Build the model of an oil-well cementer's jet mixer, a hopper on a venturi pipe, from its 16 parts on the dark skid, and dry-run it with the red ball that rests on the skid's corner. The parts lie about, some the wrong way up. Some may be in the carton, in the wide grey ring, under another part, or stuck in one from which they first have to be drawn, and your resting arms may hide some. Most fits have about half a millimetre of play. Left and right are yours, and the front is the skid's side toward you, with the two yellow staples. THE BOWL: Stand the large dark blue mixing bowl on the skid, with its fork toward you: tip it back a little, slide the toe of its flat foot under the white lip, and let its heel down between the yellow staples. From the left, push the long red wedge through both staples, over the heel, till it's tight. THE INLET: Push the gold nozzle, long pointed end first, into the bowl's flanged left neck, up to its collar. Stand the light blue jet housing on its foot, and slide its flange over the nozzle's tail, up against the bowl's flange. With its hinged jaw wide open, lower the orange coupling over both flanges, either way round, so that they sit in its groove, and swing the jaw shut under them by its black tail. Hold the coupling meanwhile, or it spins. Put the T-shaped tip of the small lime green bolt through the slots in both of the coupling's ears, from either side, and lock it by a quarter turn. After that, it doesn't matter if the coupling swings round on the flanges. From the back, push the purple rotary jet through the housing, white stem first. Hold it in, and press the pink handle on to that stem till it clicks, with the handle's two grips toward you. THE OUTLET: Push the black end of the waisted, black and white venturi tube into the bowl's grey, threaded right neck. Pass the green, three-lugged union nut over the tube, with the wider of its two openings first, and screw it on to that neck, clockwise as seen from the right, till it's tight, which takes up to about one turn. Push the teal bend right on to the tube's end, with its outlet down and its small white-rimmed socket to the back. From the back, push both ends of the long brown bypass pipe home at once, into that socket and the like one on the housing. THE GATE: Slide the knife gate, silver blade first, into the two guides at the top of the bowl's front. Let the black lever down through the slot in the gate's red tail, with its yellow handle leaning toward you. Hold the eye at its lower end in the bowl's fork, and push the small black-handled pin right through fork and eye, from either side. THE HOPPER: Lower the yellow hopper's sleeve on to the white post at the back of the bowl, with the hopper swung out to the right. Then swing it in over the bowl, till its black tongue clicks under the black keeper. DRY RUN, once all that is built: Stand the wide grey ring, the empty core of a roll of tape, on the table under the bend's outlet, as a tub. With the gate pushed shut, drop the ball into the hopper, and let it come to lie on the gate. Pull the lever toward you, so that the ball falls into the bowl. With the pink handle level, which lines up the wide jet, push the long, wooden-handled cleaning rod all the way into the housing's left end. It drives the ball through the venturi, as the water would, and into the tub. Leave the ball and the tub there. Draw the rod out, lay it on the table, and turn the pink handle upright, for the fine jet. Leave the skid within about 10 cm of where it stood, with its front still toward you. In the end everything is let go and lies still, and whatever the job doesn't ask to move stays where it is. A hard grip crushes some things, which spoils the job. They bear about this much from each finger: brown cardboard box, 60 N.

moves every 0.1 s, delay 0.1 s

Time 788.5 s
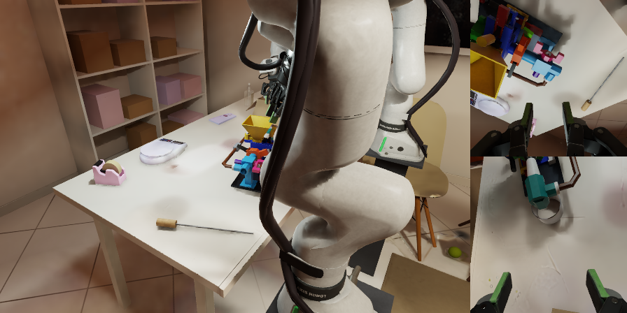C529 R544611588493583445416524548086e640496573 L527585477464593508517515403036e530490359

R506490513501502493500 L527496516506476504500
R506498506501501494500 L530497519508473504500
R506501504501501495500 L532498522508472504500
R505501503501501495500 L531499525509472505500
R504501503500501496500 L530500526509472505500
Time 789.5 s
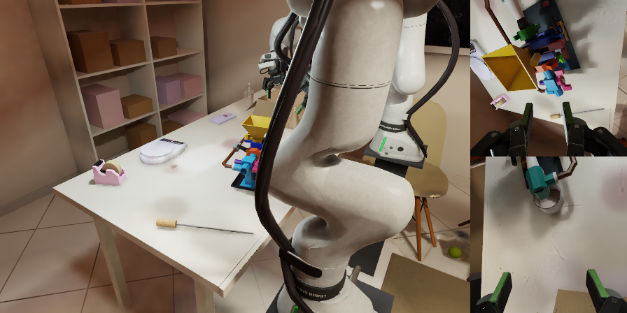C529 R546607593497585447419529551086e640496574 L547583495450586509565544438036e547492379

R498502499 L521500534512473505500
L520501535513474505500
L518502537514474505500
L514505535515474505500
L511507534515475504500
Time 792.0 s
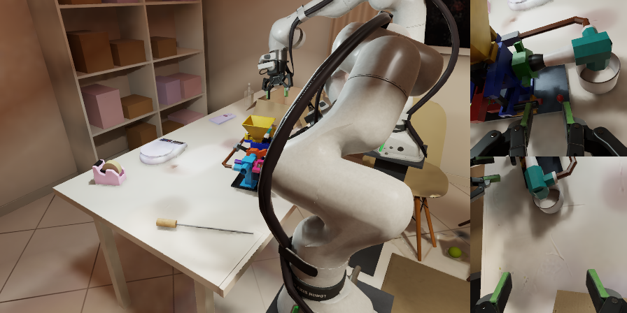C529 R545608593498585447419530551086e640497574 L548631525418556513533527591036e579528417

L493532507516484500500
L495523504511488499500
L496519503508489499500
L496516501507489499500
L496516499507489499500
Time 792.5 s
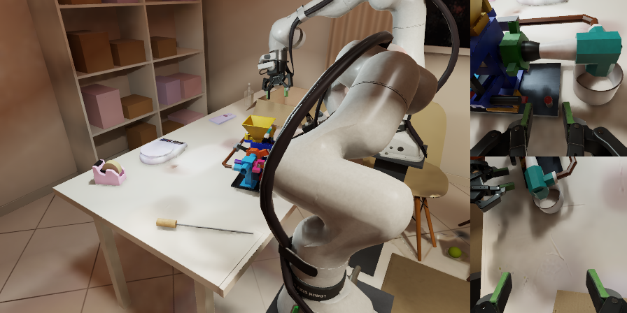C529 R545608593498585447419530551086e640497574 L546639528415551513522511597036e582538421

L495516497506490499500
L495516496505490499500
L495516495505490499500
L495515496505490499500
L495513495503491498500
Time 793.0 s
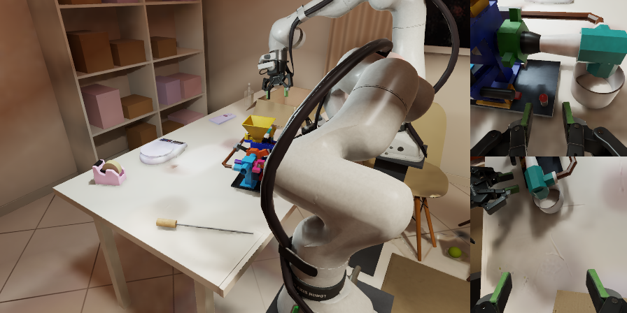C529 R545608593498585447419530551086e640497574 L545643529414550512516503599036e583543423

L495510495502492498500
L496507494500493498500
L496506494500494498500
L496506493500494498500
L496506493499494498500
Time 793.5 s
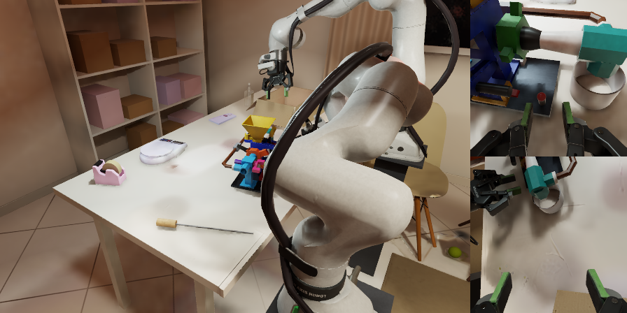C529 R545608593498585447419530551086e640497574 L545644530414549512513500599036e584545423

L496506494499495498500
L497504497499497498500
L498503499
hold
hold
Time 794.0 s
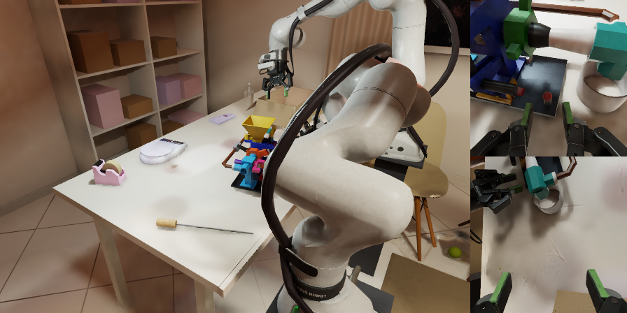C529 R545607593498585447419530551086e640497574 L544646528414550507508500600036e584546424

hold
L502501499
hold
hold
hold
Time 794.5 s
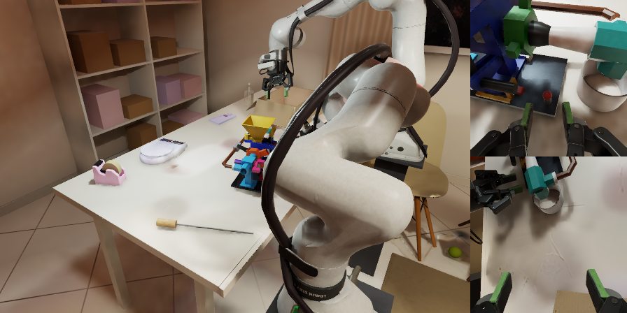C529 R545608593498585447419530551086e640497574 L544646528414551507508500600036e583546424

hold
hold
hold
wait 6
L494501500501500501492
L489504500502501502492
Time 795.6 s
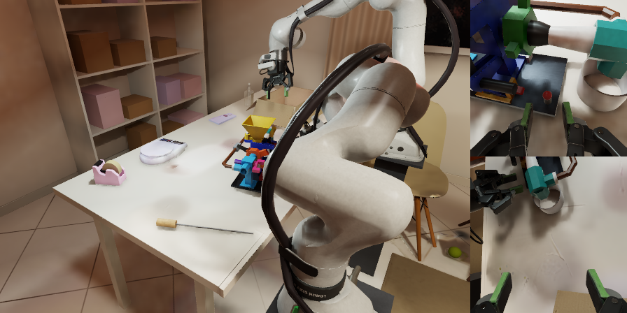C529 R546608593498585447419530550086e640497574 L544646528414551507508500600035e583546424

L489504500502501502494
L487506500
L487507502502502502500
L486507503502502502500
L486508504503502502500
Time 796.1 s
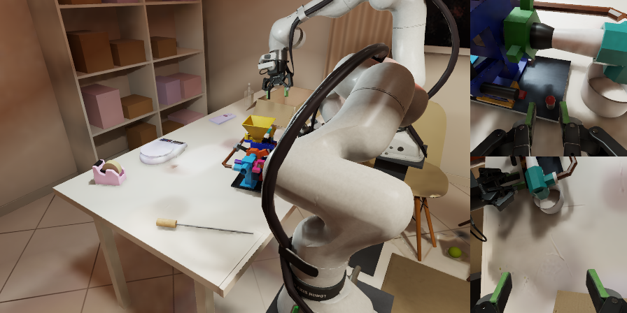C529 R546608593498585447419530550086e640497574 L541647527414551505507501600028e582546425

L488508505503502502500
L488508505503503502500
L488508505503503502500
L489508505503503502500
L491506505503503502500
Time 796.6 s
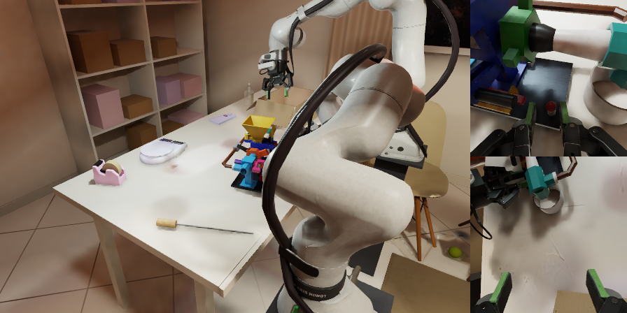C529 R546608593498585447419530550086e640497574 L538649527414551505507502600028e581547425

L493505505503503502500
L495504505503503502500
L495503505503503502500
L495503505503502502500
L495503503503502502500
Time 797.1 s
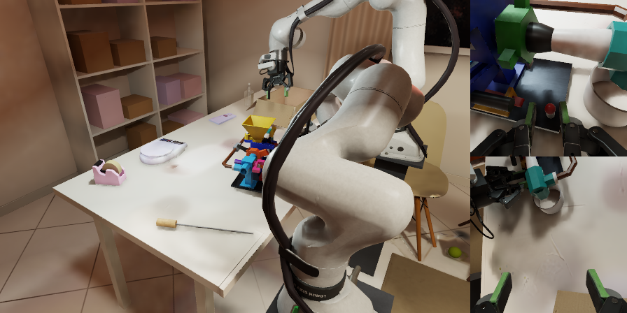C529 R546608593498585447419530550086e640497574 L537649528414551506508502600028e581547426

L497502502503501501500
hold
L501498500
L502497499
L502498499
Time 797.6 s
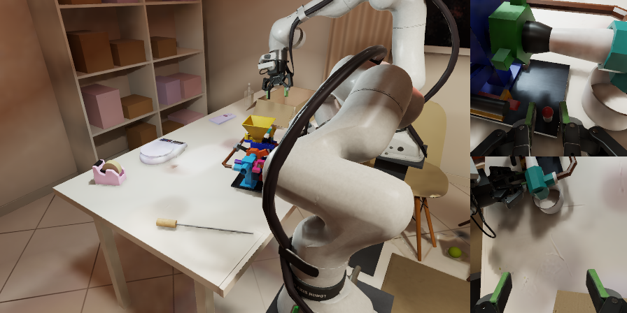C529 R545608593498585447419529551086e640497574 L536650529413549508509499600028e582548426

hold
hold
hold
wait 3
L500500500500500500472
L500500500500500500472
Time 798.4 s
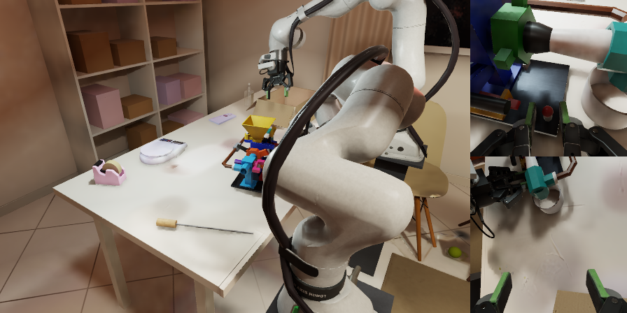C529 R545608593498585447419529551086e640497574 L536650529413549509509499600026e582548425

L500500500500500500475
L500500500500500500485
L500500500500500500486
L500500500500500500486
L500500500500500500486
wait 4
L501495499
L502490499
L512482498
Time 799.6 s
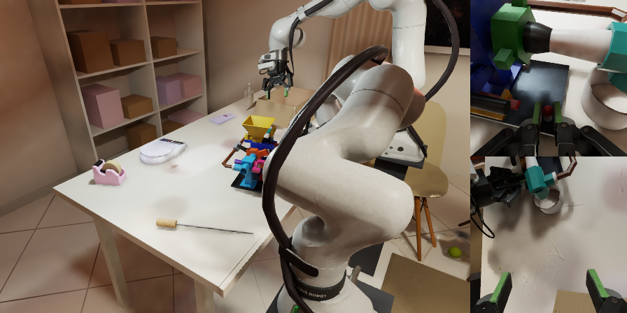C529 R545608593498585447419529551086e640497574 L536650529413549509510499600013e582547425

L521474497
L521476497
L516481496
L507490495
L501496495
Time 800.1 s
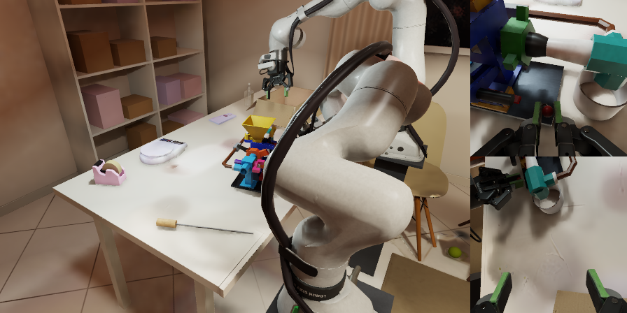C529 R545608593498585447419529551086e640497574 L542644529414549511510497599013e583544423

L498499495497499500490
L499498495
L500498496
L501498497
L502499498
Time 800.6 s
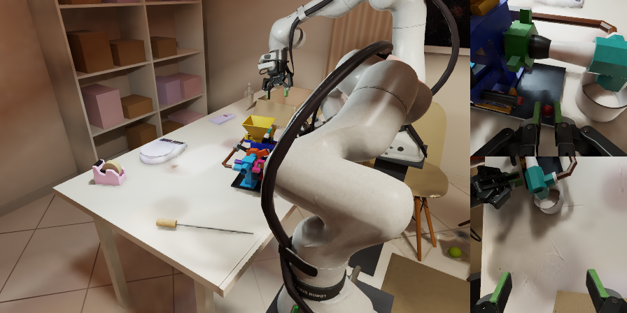C529 R545608593498585447419529551086e640497574 L541643528413549509510498600013e583544423

L502500498
L502501499
L501502499
L500502499
L500502499
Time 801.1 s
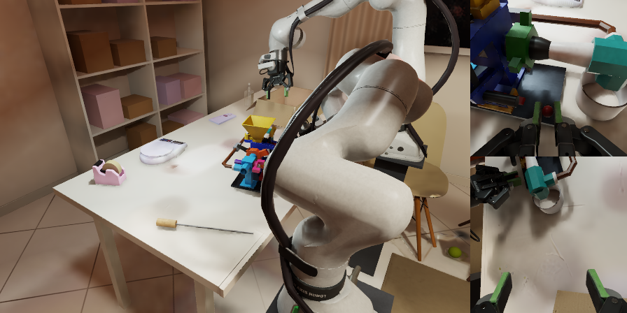C529 R545608593498585447419529551086e640497574 L542643528413549509510499599013e583544423

L500502499
hold
hold
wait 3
L499478501499500497490
L499455500498501494490
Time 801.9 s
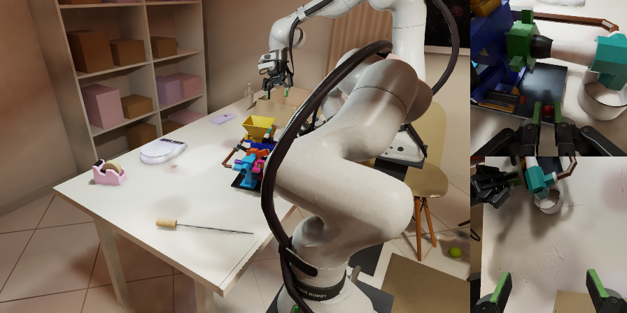C529 R545608593498585447419529551086e640497574 L542643528414550508509499600013e583542423

L498435499498501491490
L496423495497501489490
L495420492497501488490
L495422490496501488490
L495426489496502488490
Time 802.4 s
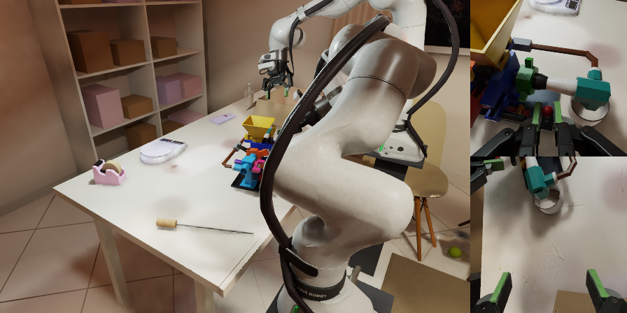C529 R545608593498585447419529551086e640497574 L542619530420559508511501599013e577527417

L496429489496502489490
L489444485495503485490
L482458481494504481490
L475479477493505477490
L472493476494506475490
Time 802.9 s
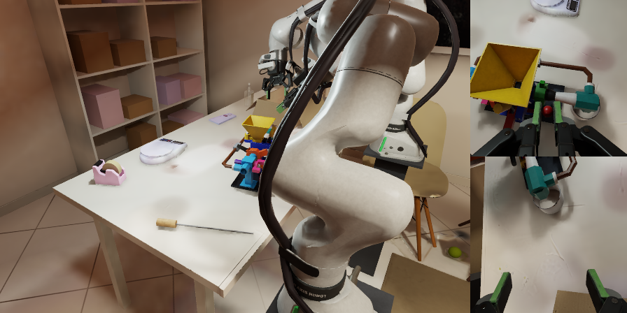C529 R545608593498585447419529551086e640497574 L539596527430571507514504599013e567512409

L475502478495507474490
L479506479496507474490
L483506482497507475490
L486506484498508475490
L486505487498508475490
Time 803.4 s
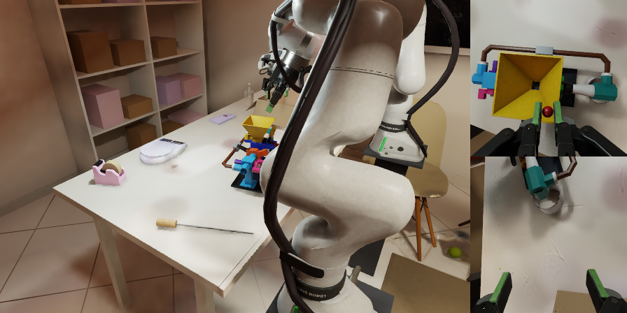C529 R545608593498585447419529551086e640497574 L528593518461592503523507597013e552501400

L486505488498507475490
L484510489498507476490
L482516489498507476490
L485527492499505483490
L488533495500503490490
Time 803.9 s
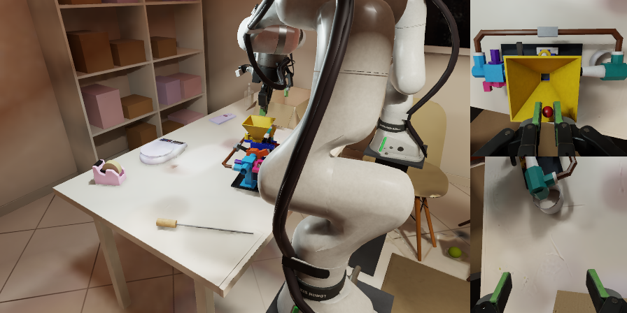C529 R545608593498585447419529551086e640497574 L524594512490600501532503595013e544498396

L494531499501502496490
L498530504
L498528507
L496526508
L494521508
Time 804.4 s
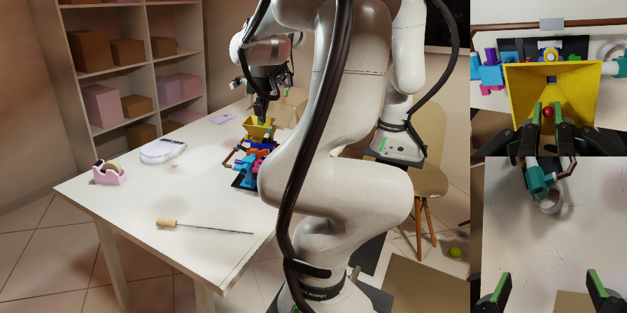C529 R545608593498585447419529551086e640497574 L522603509500600500535500594013e542498397

L493520508
L492518509
L492518509
L493519509
L493520508
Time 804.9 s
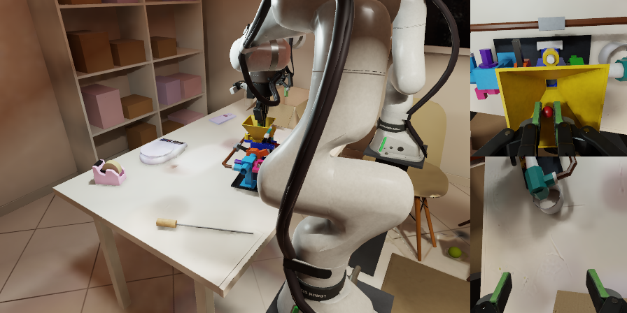C529 R545608593498585447419529551086e640497574 L522607509501600500535500594013e543499398

L493518508
L493515508
L493512508
L493510508
L493510508
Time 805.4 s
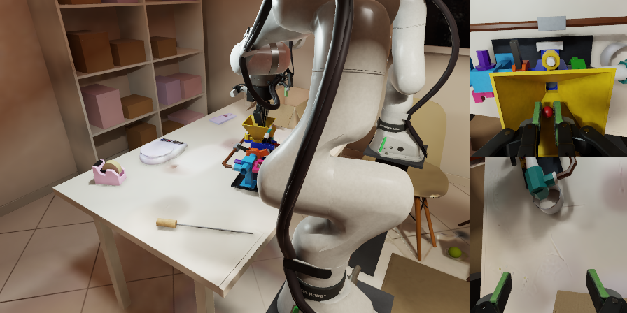C529 R545608593498585447419529551086e640497574 L522609509500600500535500594013e543500399

L494509507
L495506505
L497503504
L498499503
L499497502
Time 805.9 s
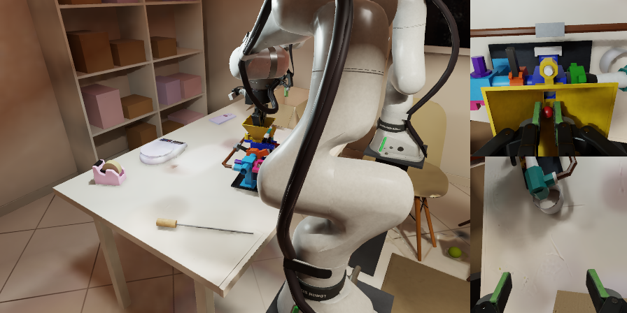C529 R545608593498585447419529551086e640497574 L521612510500600501535499594013e543501401

L499497502
L499498501
hold
hold
hold
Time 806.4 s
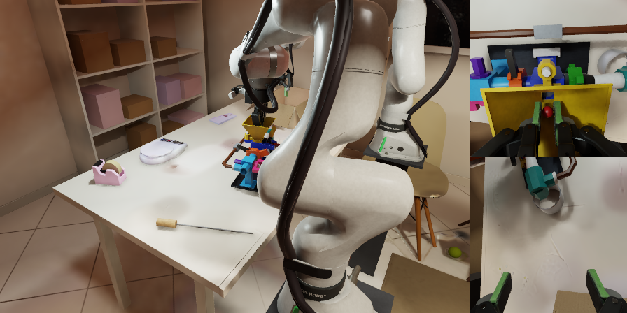C529 R545608593498585447419529551086e640497574 L520612511499600502535499594013e543501401

hold
hold
L501500499499500500514
L501499499499500500514
L501499499499500500514
L501499499499500500513
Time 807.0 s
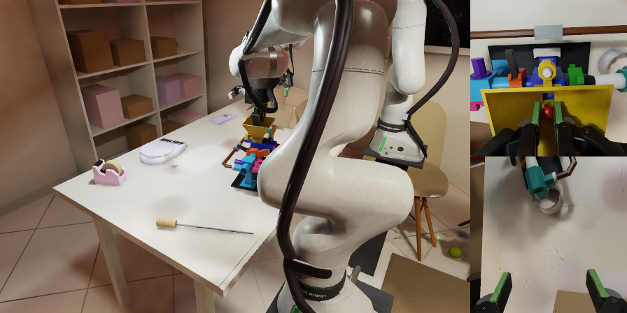C529 R545608593498585447419529551086e640497574 L520612511499600501535499594014e543501401

hold
hold
hold
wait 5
L500491500
L500482500
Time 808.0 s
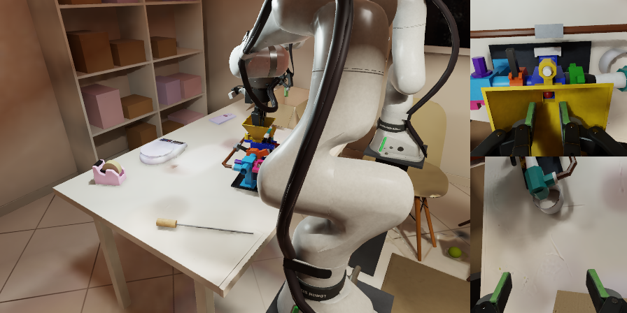C529 R545608593498585447419529551086e640497574 L521612511499600500535500594027e543501401

L500464500
L501450498
L500457497
L499470495
L497486494
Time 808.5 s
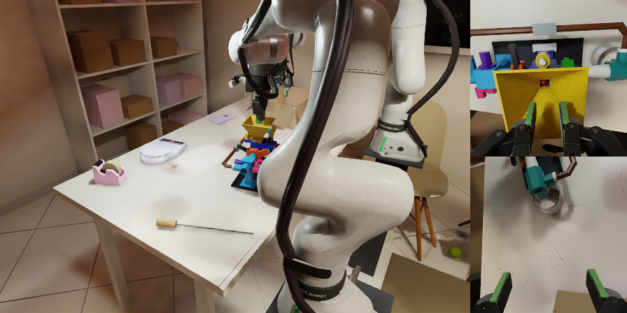C529 R545608593498585447419529551086e640497574 L521601512501600500535499594027e543500399

L496496493
L496499494500499503500
L496499494500499503500
L497499495
L499498495
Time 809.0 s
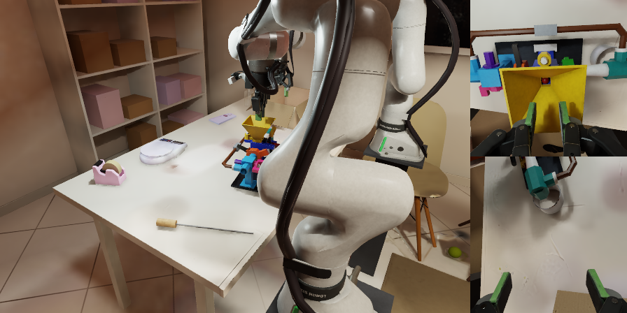C529 R545608593498585447419529551086e640497574 L521598512500600500535500594027e542499398

L501498496
L501499497
L501499498
hold
hold
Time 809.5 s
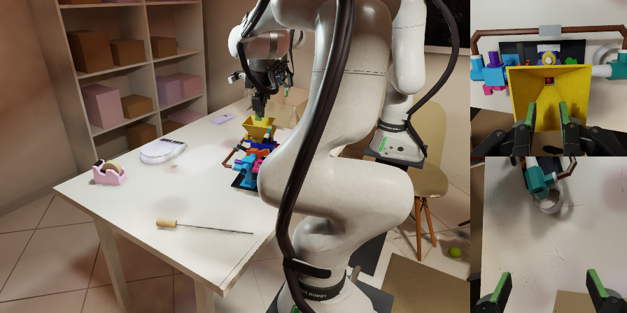C529 R545608593498585447419529551086e640497574 L520598510499600500534500594027e542498397

L501501502
L501501503
L501501502
hold
hold
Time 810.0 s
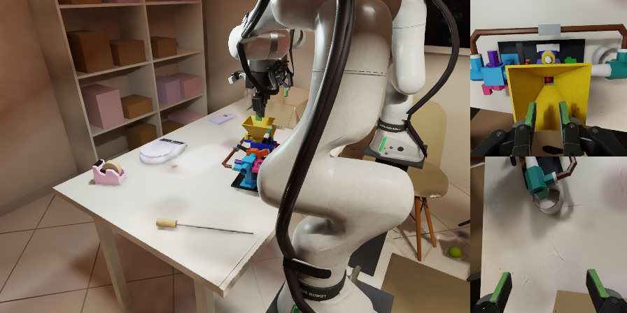C529 R545608593498585447419529551086e640497574 L521598511499600501534500594027e542498396

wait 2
L507500498502500506508
L516500495504500513508
L526500492506500518506
L533499488507500519500
L533498486508500519500
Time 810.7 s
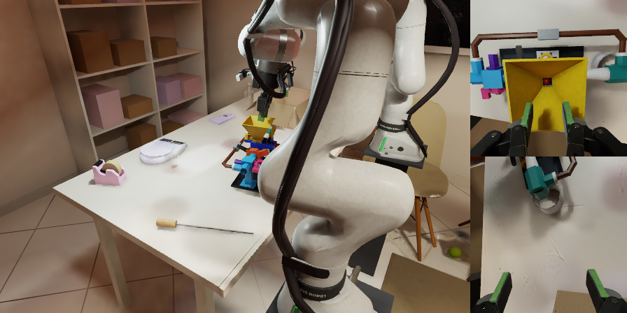C529 R545608593498585447419529551086e640497574 L524598511485599505534501594035e544497394

L529498485508499519500
L518498487506499512500
L514501489505499511500
L509504491505498511500
L508505492505498512500
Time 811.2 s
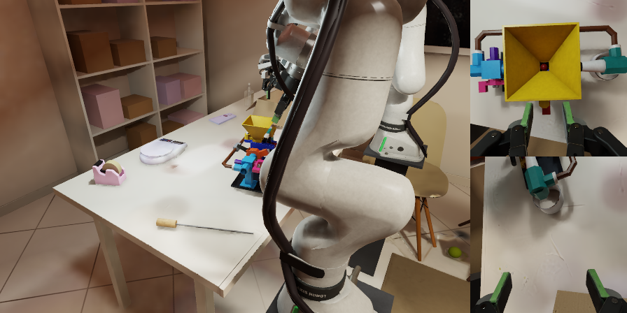C529 R545608593498585447419529551086e640497574 L535598507464592513535500594035e547495388

L509507493504499511500
L507506494503499509500
L504506495502499508500
L501505496502498507500
L501506497502498507500
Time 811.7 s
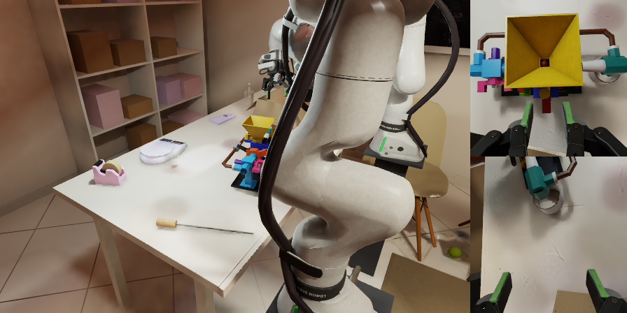C529 R545608593498585447419529551086e640497574 L540601505453586518535500594035e549494387

L501506497502498507500
L500505498501498506500
L498504499500498504500
L495502500499498503500
L493501500499498503500
